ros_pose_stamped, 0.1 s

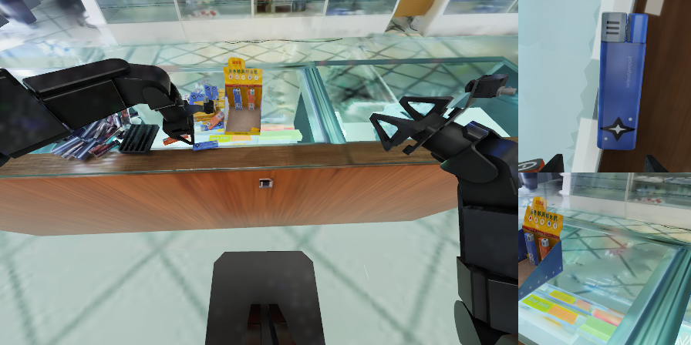R 511 -261 197, 85 52 -8, 53 -85 0, 99. L 575 237 46, 1 -11 -99, -98 -21 1, 42. Base. Camera 221 28 438, 50 -1 -87, -1 -100 0
right_pose: {position: {x: 0.5110, y: -0.2607, z: 0.1974}, orientation: {x: -0.708, y: -0.200, z: -0.651, w: 0.187}}
right_gripper: {position: 0.0993}
left_pose: {position: {x: 0.5753, y: 0.2374, z: 0.0463}, orientation: {x: 0.778, y: -0.626, z: 0.039, w: 0.037}}
left_gripper: {position: 0.0419}
base: {forward: 0.0000, left: 0.0000, turn_left: 0.000}

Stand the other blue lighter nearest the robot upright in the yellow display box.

right_pose: {position: {x: 0.5111, y: -0.2608, z: 0.1972}, orientation: {x: -0.708, y: -0.200, z: -0.651, w: 0.187}}
right_gripper: {position: 0.0992}
left_pose: {position: {x: 0.5830, y: 0.2094, z: 0.0747}, orientation: {x: 0.776, y: -0.629, z: -0.029, w: -0.029}}
left_gripper: {position: 0.0428}
base: {forward: 0.0000, left: 0.0000, turn_left: 0.002}
